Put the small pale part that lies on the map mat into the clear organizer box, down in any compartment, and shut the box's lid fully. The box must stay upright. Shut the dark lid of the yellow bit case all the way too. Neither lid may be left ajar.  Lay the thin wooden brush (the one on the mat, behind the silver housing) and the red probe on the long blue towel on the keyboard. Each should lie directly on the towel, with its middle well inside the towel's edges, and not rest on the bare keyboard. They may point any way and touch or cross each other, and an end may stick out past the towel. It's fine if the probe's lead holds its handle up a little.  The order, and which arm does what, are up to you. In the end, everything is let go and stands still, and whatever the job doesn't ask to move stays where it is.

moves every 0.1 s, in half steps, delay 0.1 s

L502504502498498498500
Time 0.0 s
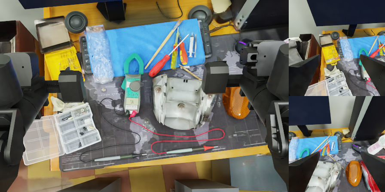C574 R551617307497563577600498505087 L448622300498566575600499503085

L506518510490494492500
L513536521481490483500
L521554529473484475500
L528570535467478472500
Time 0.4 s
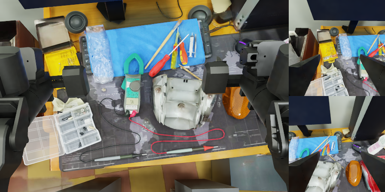C574 R551617307497563577600498505087 L450629303500575566599491510085

L532584536459472470500
L537592530455468472500
L539600524451464474500
L539602518451460480500
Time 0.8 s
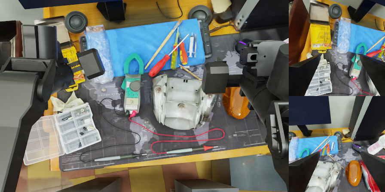C574 R551617307497563577600498505087 L458647309504591540591480536085

L537602512453460486500
L536596506456462492500
L534586500462466496500
L526572497468470498500
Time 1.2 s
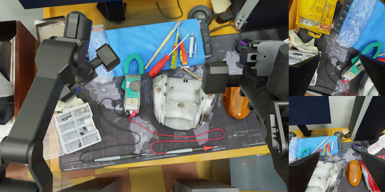C574 R551617307497563577600498505087 L465667309503599511577491564085

L520554497476476501500
L510532496486486501500
L504512498496494500500
hold
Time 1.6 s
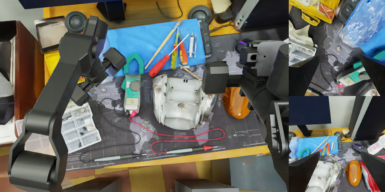C574 R551617307497563577600498505087 L468674308501600499569500572085

hold
hold
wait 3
R500502504498502504500
R498506506496506510500
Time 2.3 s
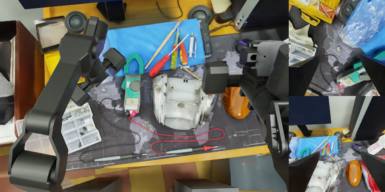C574 R551617307497564577600499505087 L468674308501600499569500573085

R496510510491510516500
R495510512489514518500
R495512516489516521500
R495516518487518525500
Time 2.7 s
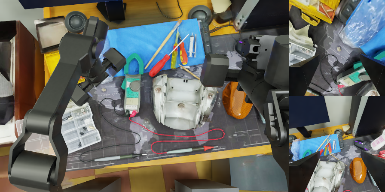C574 R550619309496569573599510495087 L468674308501600500569499573085

R493518520485522529500
R493522522481526529500
R493526524480528531500
R493528524478530533500
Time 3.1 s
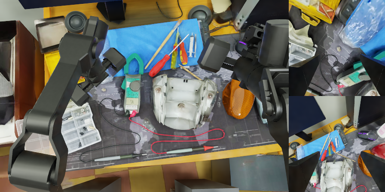C574 R549624314494577564593528475087 L468674308501600500569499573085

R493532524476534535500
R491534524474538535500
R491536524474542533500
R491536524474544533500
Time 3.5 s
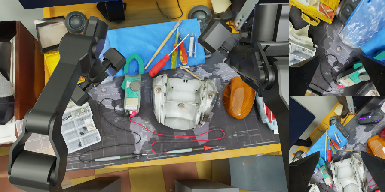C574 R548632318491585552574540446087 L468674308501600500569499573085

R489540523472544533500
R491542522473548531500
R491546520471548527500
R493544518471550527500
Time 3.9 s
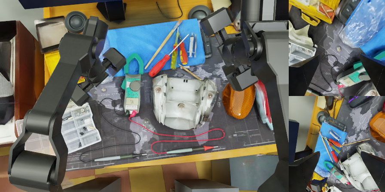C574 R547641323489592538543539418087 L468674308501600500569499573085

R491546518471550525500
R491544516471550521500
R491544514471550519500
R492546510471548517500
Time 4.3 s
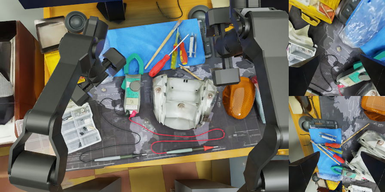C574 R545651325486596522506523403087 L468674308501600500569499573085

R492544510473548515500
R492544508473546513500
R494540506475544511500
R494536504476540507500
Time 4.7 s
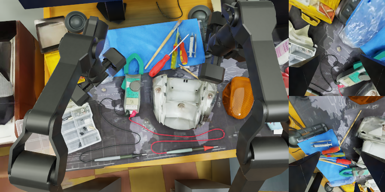C574 R544660326483598509473504404087 L468674308501600500569499573085

R494534502478536505500
R494532502480532503500
R496528502484530503500
R496522502486524503500
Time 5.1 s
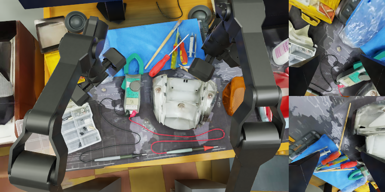C574 R543667326483598499451490413087 L468674308501600500569499573085

R498518500490520502500
R498512500492514500500
R498506498494508500500
hold
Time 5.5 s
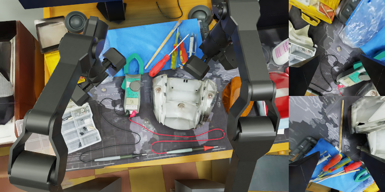C574 R542669326482598495442486420087 L468674308501600500569499573085

hold
hold
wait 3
R498512498496500500495 L500506500500496500495
R496522496494500500495 L498514500500492500495
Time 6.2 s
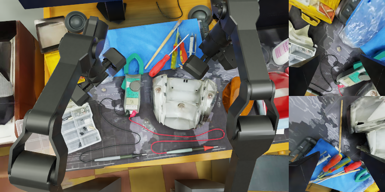C574 R542670326482598494442485420082 L468674308501600500568499573083

R492528494492500500490 L500518500500492500490
R494528492492500500490 L502518500498492500490
R494528494492498500490 L500518502500492500495
R494528494490498500490 L498518500500492500490
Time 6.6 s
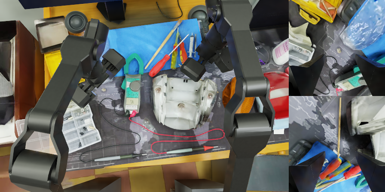C574 R541675324482598489443481420070 L468678309501600499564500577070

R492528496490500500490 L500518500500494500490
R494526494490500500490 L500518500500494500490
R496528496492500500490 L500520500500496500490
R498528498490500500490 L500520500500498500490
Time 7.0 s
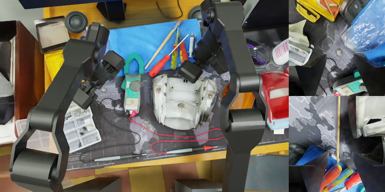C574 R540681323483597482443476421035 L468681308501600500561499580040

R498522500494500498490 L500516500500500500490
R498518498498500500490 L500512500500500500490
R500512498500500500490 L500512500500500500490
R498510500500500500490 L500512500
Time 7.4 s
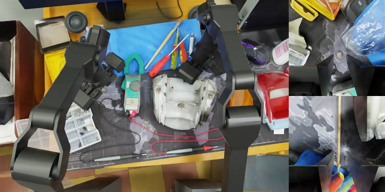C574 R540685323483596479443473422029 L468684308501600500561499580033

R500510502500500500490 L500512500498500500495
R498510498500498500507 L500510500
R498508496500500500493 L500508502
R496510498500500500495 L500506500
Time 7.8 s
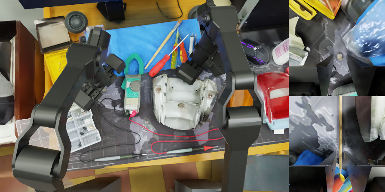C574 R540686324484597482443476422008 L468686309501600499561500580027

R496510494 L500506498500500500495
R496510494 L500504498500500500495
R496508492496500500495 L498502498500500500490
R496508494496500500495 L500502500500500500490
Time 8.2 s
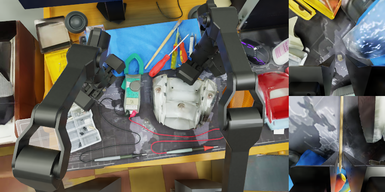C574 R540686324484597482442476422005 L468686308501600500560500580020

R494508494496500502496 L500502498500500500495
R494506496 L500502500500500500495
R498506496 L500502500500500500494
R496506496 L500500498498500500495
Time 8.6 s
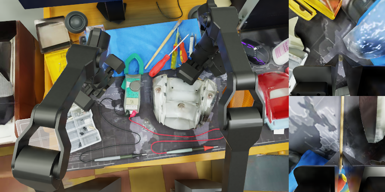C574 R540686324483597482442476422004 L468686308501600500560500580005

R498506494498498500505 L500500500500500500495
R498506496 L500500502500500500495
R496506494 L500502500500500500495
R500498490498494500500 L502490500500500500505
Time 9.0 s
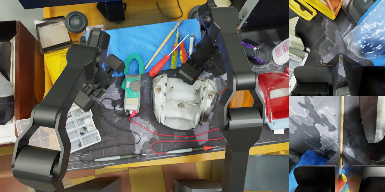C574 R540686324484597482442476422004 L468686308501600499560500580005

R505490486498488500500 L500482498
R505482488500490500500 L500476500
R502474496 L500472500
R500472500504500500500 L498472500
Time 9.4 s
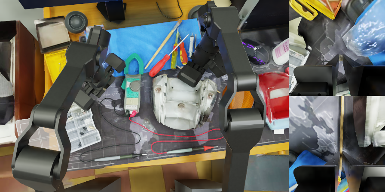C574 R540683322484597481447475419004 L468683308501600499561500580005

R500472502506500500500 L498472500
R500472500506500500500 L500472500
R500472500506500500500 L500472500
R502474500506500500500 L500472500
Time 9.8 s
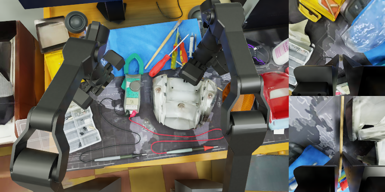C574 R540677322484597484447478418004 L468678308501600499561500580005

R502474502508500500500 L500472500
R500476502508500498500 L500482500
R502478502508500498500 L500490500
R502484502
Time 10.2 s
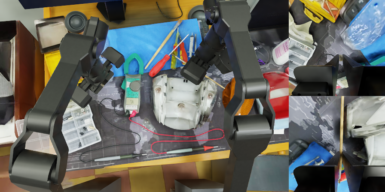C574 R541672322485598489447483417004 L468675308501600499561500580005

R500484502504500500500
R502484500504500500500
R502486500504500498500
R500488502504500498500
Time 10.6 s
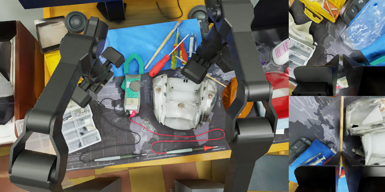C574 R541669323485599492447485417000 L468675308501600499561500580005

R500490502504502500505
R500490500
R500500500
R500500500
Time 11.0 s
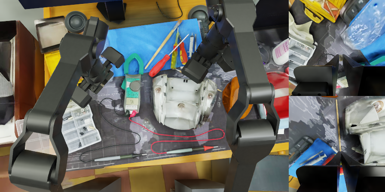C574 R541668323485599494446487417000 L468675308501600499561500580005

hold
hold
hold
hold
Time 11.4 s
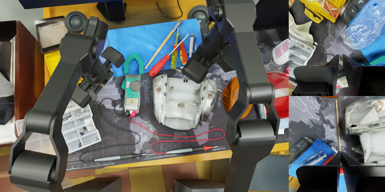C574 R541668323485599494446487417000 L468675308501600499561500580005

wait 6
R496512500498498500514
R494520500498494500507
R492526500496492500505
R490526500496492502500
R492524502496492502509
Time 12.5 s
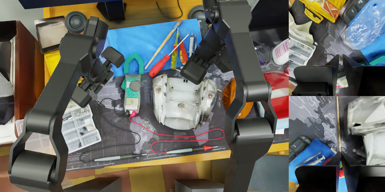C574 R540672323485599491450485415010 L468675308501600499561500580005

R490526500496492502500
R492526500496492500507
R492526498496494500500
R492526500494494500500
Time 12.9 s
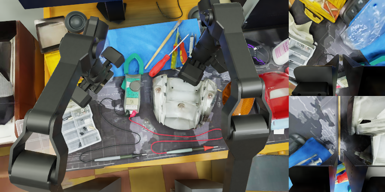C574 R538677323485598488454482413014 L468675308501600499561500580005

R494526500494496500500
R496528500494498500500
R498526496492500500500
R498522496488498497500
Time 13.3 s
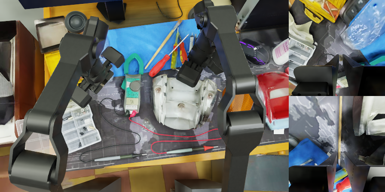C574 R538683323486598484456479413014 L468675308501600499561500580005

R498516496486498497500
R498512498490500498500
R500512500
R502512500
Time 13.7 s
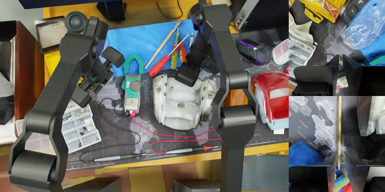C574 R537685322487596477456473414014 L468675308501600499561500580005

R500510500
R500508496
R498508494
R498508494500500500495
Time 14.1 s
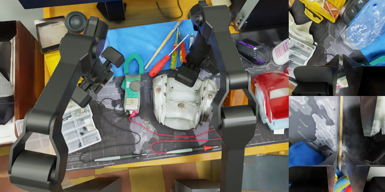C574 R537685322486597478456474414014 L468675308501600499561500580005

R498510494498500500495
R498510496498500500495
R498506494496500500495
R498508494
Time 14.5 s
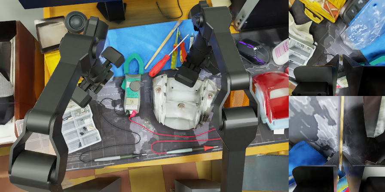C574 R538686323487597480456476414005 L468675308501600499561500580005

R498508494
R498508494
R498498498502488500505
R502488504506478500500
